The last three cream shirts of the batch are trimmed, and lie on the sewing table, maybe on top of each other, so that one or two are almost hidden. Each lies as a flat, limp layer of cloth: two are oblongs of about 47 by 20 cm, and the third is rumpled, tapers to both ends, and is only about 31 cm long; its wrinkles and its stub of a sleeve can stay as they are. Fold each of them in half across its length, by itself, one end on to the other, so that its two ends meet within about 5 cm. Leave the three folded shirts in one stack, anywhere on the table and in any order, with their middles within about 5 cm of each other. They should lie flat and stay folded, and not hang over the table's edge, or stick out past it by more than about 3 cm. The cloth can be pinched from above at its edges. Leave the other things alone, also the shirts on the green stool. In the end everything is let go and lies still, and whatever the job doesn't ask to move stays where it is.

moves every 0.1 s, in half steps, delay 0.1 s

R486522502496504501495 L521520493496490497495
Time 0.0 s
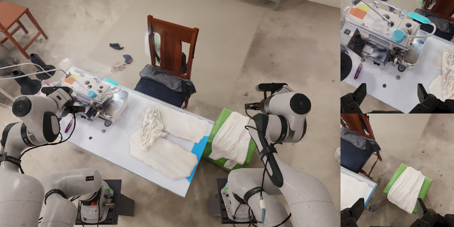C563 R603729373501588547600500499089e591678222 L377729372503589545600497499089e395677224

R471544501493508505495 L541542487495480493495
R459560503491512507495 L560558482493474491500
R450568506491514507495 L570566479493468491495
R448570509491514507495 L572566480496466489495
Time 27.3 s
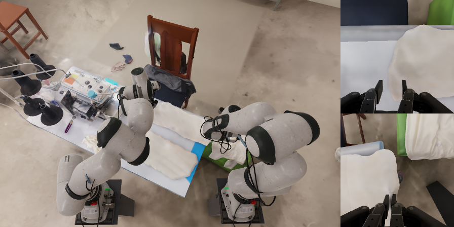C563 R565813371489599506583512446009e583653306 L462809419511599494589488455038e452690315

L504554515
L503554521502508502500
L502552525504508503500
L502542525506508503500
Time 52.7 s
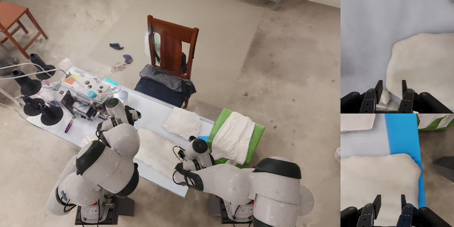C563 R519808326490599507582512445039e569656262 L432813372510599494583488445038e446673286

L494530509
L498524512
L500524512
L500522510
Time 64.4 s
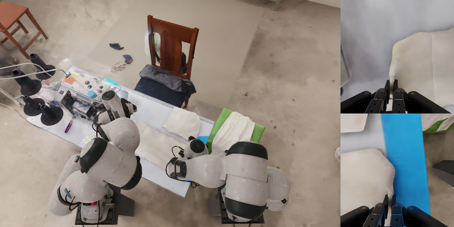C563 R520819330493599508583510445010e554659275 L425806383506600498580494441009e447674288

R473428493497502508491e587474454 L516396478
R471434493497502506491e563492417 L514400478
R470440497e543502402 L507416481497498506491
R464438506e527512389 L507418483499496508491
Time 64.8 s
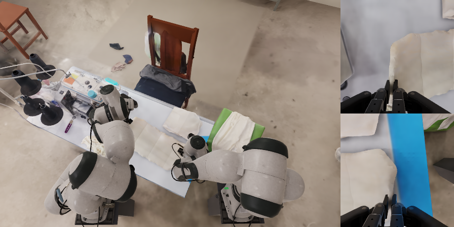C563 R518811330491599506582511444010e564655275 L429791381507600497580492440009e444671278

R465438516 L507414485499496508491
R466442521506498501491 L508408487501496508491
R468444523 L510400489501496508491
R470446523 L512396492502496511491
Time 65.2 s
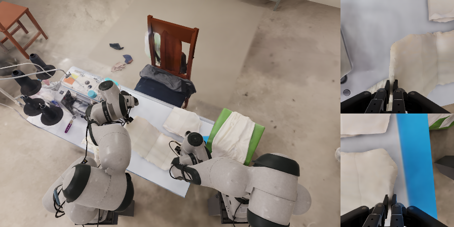C563 R513804331490599505582512444010e568656264 L432779378508600496579491440009e442671269

R468448523 L512396492502496511491
R475460516 L503422494502496511491e494506464
R479464515e496520453 L500422498500494510491e492502474
R486466514e495518455 L500418500500494510491
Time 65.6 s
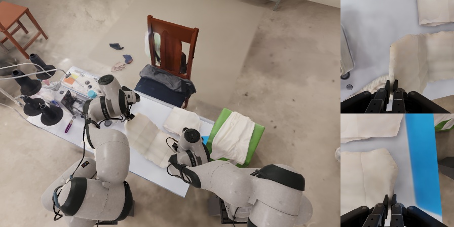C563 R510798334490599506582512444010e568658257 L436767376508600497579492439009e441672262

R487462516 L502404500499494508491
R489468516 L499424504499494508491
R499470528 L510426516501494508491
R510472540500498498491 L518428525501494508491
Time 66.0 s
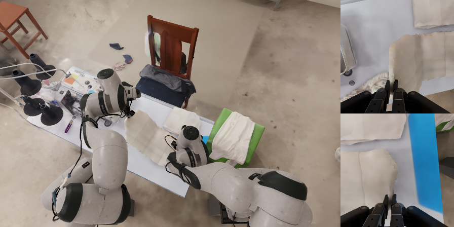C563 R509795336490599507582512444010e568659253 L439756376507600497579492440009e440672259

R518470550 L529420533499492508491
R532474564496496497491 L536428549499492508491
R542478576496494497491 L540440563499490508491
R551482584496492497491 L544454574497490506491
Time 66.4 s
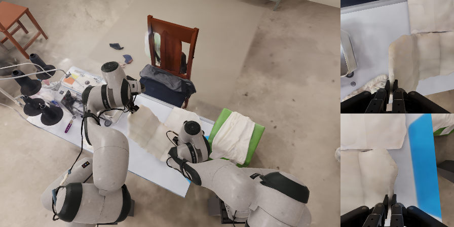C563 R513791342492599507582511444010e568659254 L446747379507600498580494440009e440672261

R555488586496492499491 L546470579495490505491e486462595
R555494584494492499491 L547480581493492505491e483462601
R555496582494492501491 L547484581493492505491
R534498561494494501491 L530486566495494503491
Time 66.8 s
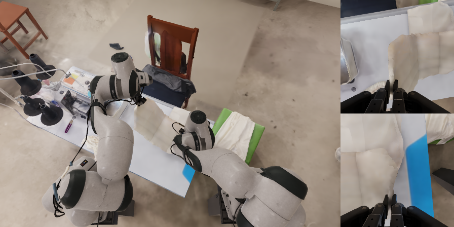C563 R522790353495600507584508446010e565658259 L454743388506600498582495443009e441670269

R534498563493494503491 L530486566497494504491
R537498567494494501491 L533486570499494504491
R548496579496492501491 L542488578499494504491
R534496563495494503491 L530486566501494504491
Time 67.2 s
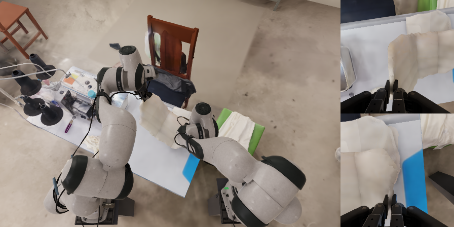C563 R530790361496600505585506447010e564656266 L461744395506600497583493444009e441669279

R535500567495494503491 L529488570501494504491
R539502571497494504491 L532488572501494504491
R547504581498492502491 L543490580501492504491
R532504566497494504491 L532488566502494502491
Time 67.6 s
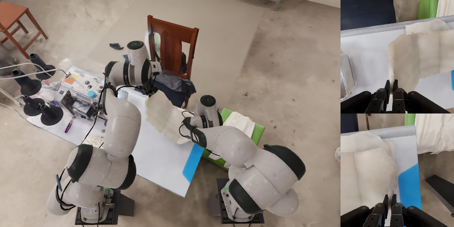C563 R538790369498600503585503448010e565655275 L468745403505600497583494445009e443670287

R524526563499494506491 L527506559500494502491
R518548560499494506491 L525526555500494502491
R515556557501494504491 L526536553500494502491
R502560547501498508491 L517550545502494502491
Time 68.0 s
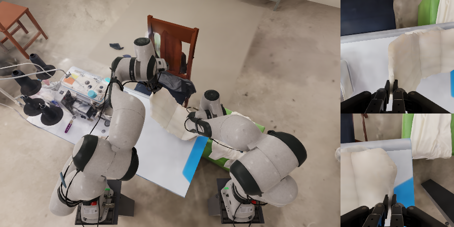C563 R546794376502600502587499450010e569653287 L473748409505600496584493446009e444672294

R484542538502500514491 L506536539503494505491
R469540527501500518491 L498536534506496503490
R464538522501502518491 L495534532508496503490
R466528519501502516491 L495524530508496501491
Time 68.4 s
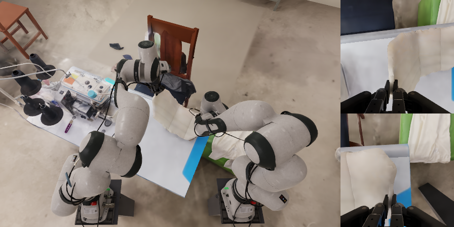C563 R549802379503600502587498452010e582653304 L476755410505600494584493447009e447675298

R465528514500502514491 L493526529506496501490
R469526515500500512491 L493524527506498501490
R471522515503500509491 L493524529506498499490
R473520516503500509491 L493522529508498499491
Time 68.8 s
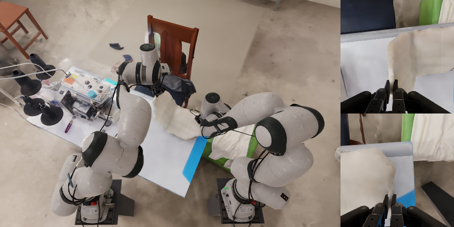C563 R548807380500600501587500451010e592656313 L476759410504600494585493448009e448677298

R475518514503500507491 L493520531508498499490
R477516514503500507491 L495518532508498499491
R479516515503500507491 L495518532508500499491
R479516515503500507491 L495518532508500499490
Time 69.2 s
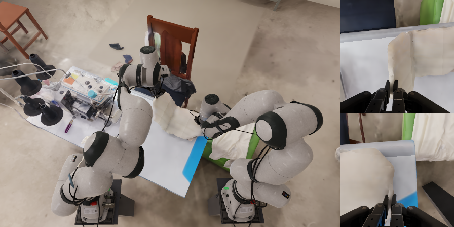C563 R547811380500600501587500450010e594657318 L475763410504600494585493448009e449677298

R480510513503498507491 L495512532508500499490
R480504513503498507491 L495508530506498499491
R480500513503500507491 L495502530506498499491
R482496513503500507491 L495500530506498499491
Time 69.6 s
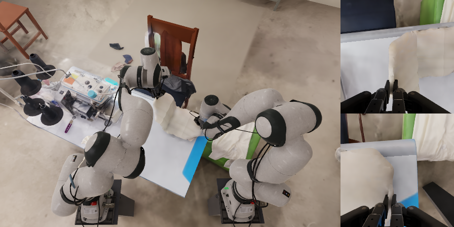C563 R547813380500600501587500451010e594659320 L475764410504600494585494448009e449678298

R482496513503500507491 L495498530506498499491
R484496511503500507491 L495498530506498499490
R489498506 L495498528506500499491
R494500501 L498496522
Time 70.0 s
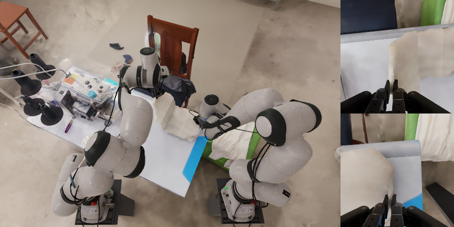C563 R545812381498600502587503451010e594659321 L475765412504600495585494448009e449678299

L504494515
R501502496 L507494509
R501502496 L507494505
R501502496 L504496503
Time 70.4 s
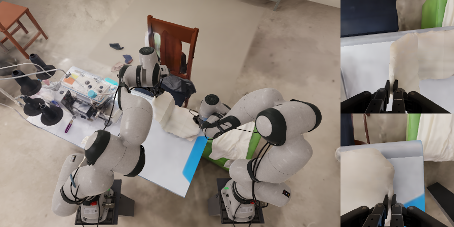C563 R545812382497600503587504450010e595659321 L474765414504600496585495448009e449678299

R501502496 L502496502
R501500496
hold
hold
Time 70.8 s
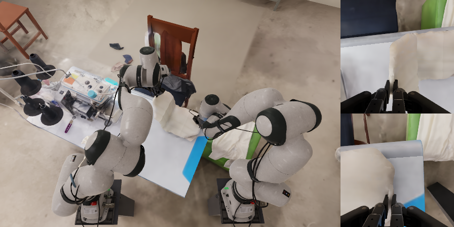C563 R545812382496600502587504450010e595659321 L475765414504600497585495447009e449678299

hold
hold
hold
hold
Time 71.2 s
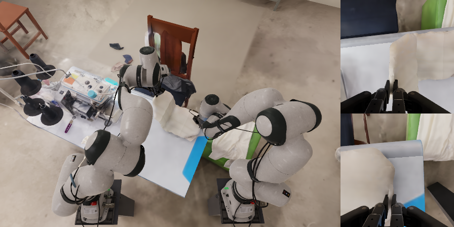C563 R545812382496600502587504450010e595659321 L475764414504600497585495447009e449678300

hold
hold
hold
R501500496498498498529 L525488486500496500491
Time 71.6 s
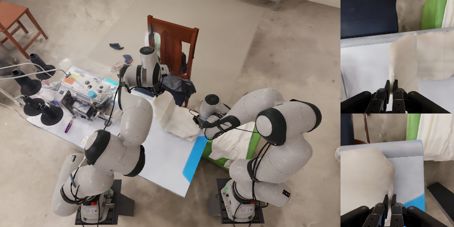C563 R545812382496600502587504451010e595659321 L475764414504600497585495447009e449678299

R500500498498500498529 L549476474
R502500498500500498529 L562472468500494502491
R506500503500502498519 L577474454498494502491
R507498507500504498509 L580480446497494504491
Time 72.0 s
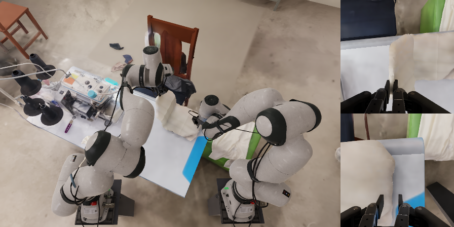C563 R544812381496600502588504452034e595659321 L481762413505600499586495449009e450678298

R507498507 L568486446495494503491
R520472501 L568498443495494505491
R531446495 L568508443493494507491
R542430493 L566514446493494507491
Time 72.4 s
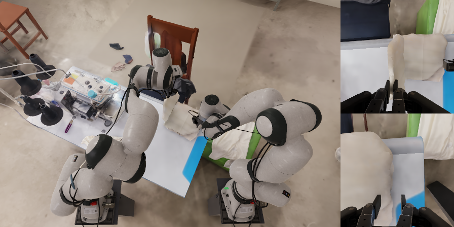C563 R544811380495600500587505451039e594658319 L493759408506600501587495451009e450679295

R568434479505498493500 L567526448495492507491
R593450467506494487500 L569536449495492507491
R606462461507494483500e318486328 L569542449495490507491
R614466462511492484500e352496343 L567552450495490507491
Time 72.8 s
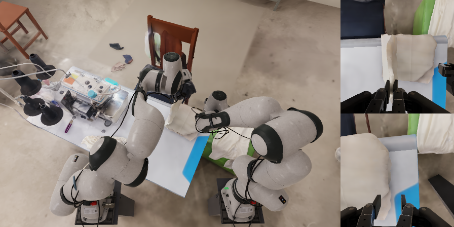C563 R547804377490599497586507449039e585653305 L505761402506600500589495454009e453681293

R615464469513492484500 L565560452497492508491
R604468473513492486500 L560564455497492508491
R597476466508492491500 L558570459499492508491
R594482461505492495500 L559574465499492508491
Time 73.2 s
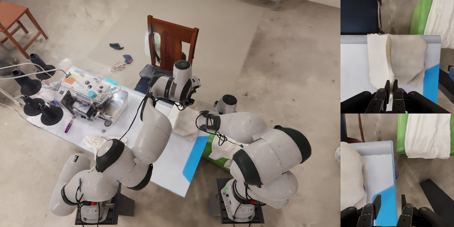C563 R562801372495600500587505452039e570653289 L515768396504600499590495457009e457686291

R588486460505494497500 L556574469501492506491
R586488460503494496500 L558576471501492506491
R584488457503494496500 L557578473501492506491
R582488457503494496500 L557576475501492506491
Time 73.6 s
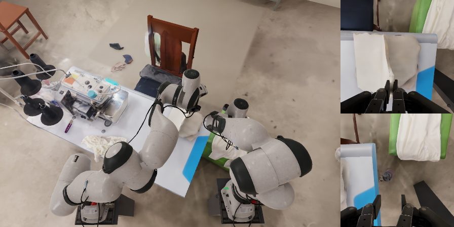C563 R575800366496600500589504454039e568653282 L524778390503600499592497460009e460692290

R582486457503494496500 L559576475501492504491
R583486455502494498500 L561578478501492504491
R580486457502494498500 L558576479501494504491
R556488469502494498500 L554582481501494504491
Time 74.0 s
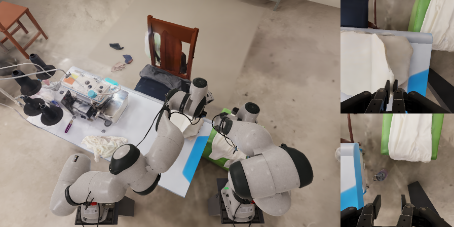C563 R587800360496600500590504456039e566654277 L533787386502600499593498464009e464698290

R533490483 L552592478499494504491
R515490492 L548602478
R507490497 L545614475
R506492499 L540624478496496499491
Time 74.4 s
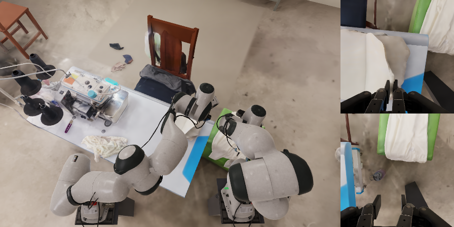C563 R592799357496600501590504457039e566654274 L539793384500600501594500466009e466704291

R506492499 L534628481
R506494499e482508487 L518606487
R505496497e484506489 L506582491
R504498499 L499566494497498504529
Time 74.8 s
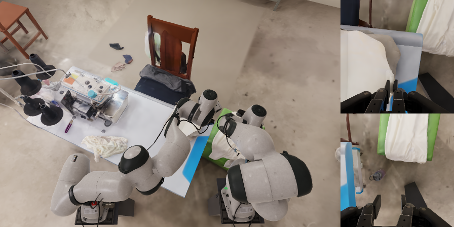C563 R592798357496600501591504458039e565655273 L545803382501600501594499467009e468710292

L495554495495498503529
L493548495495498503527
L494534499497498504518
L500514502500500502508
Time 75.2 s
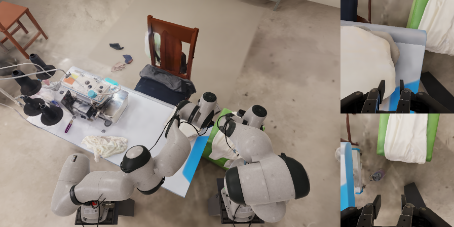C563 R593798357497600501591503458039e563655272 L544809381500600499595500468034e468713293

L504500501
L504492499
R496500501 L502490498
R496500501 L498492500
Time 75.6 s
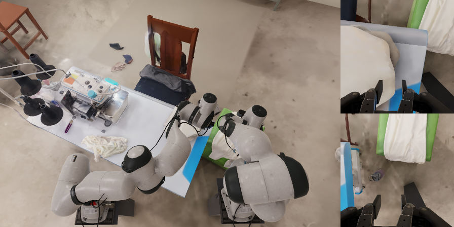C563 R593798357497600501591503458039e563655272 L545811381500600499595500468038e469715293

L496494499
L494496499
L494496497
L492468497
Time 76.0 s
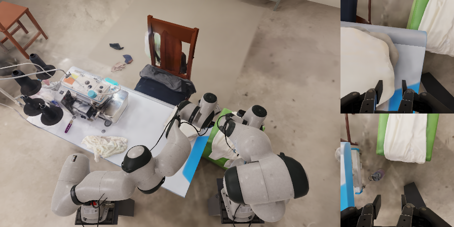C563 R593798357497600501591503458039e563655272 L545810382500600500595500468038e469714293

L492446497
L491434492
L484432487
L475442482
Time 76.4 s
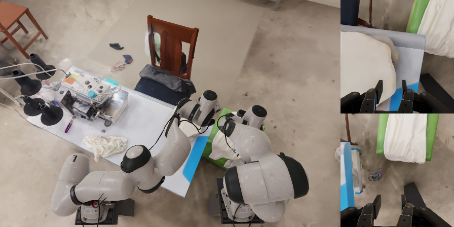C563 R593798357497600501591503458039e563655272 L545805383501600501595499468038e468713293

L466456482
L461468479
Re490504500 L461474479
Re488504500 L463478480497504506500
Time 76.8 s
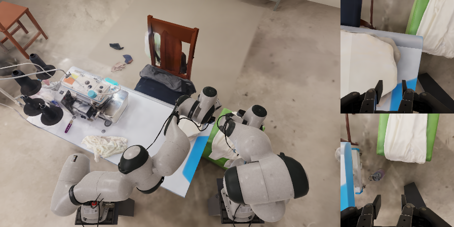C563 R593798357497600501591503458039e563655272 L544798383502600501595499470038e467709292

L465480480497504504500
R508498501 L465480480497504504500
R510498502 L465480480497506504500
R508498501 L469482481497506504500
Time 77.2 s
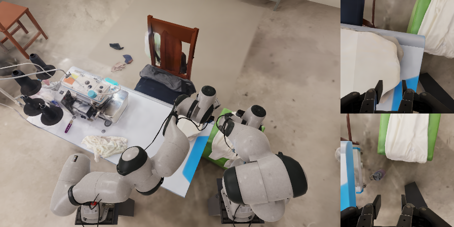C563 R592798357496600501591504458039e562656273 L542796383501600501596499470038e467707290

R504498501 L473488481497506504500
L475492482497506504500
L476496484497506504500
L476496484497506506500
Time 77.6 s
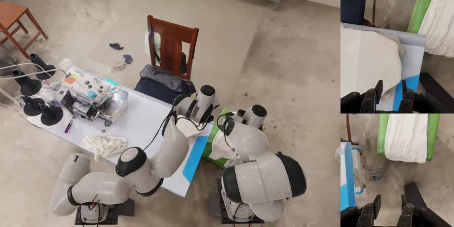C563 R593798357497600501591503458039e562656273 L541794383502600501596499471038e467705289

L478496484497506504500
L482496485497506504500
L488496488
L493496493
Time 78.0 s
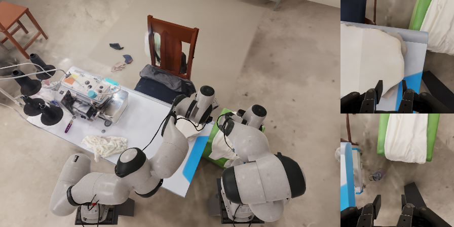C563 R593798357497600501591503458039e561656273 L539794381500600500595500468038e466704288

hold
hold
hold
L502502502
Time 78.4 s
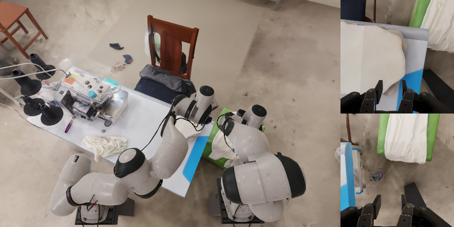C563 R593798357497600501591503458039e561656273 L538793380500600500595500467038e466703288

L504502503
L504502503
L504502503
L504502503
L504502503
L504502503
L504502503
L504502503
L504502503
L504502503
L502504502
L502504502
L499504504
L502502502
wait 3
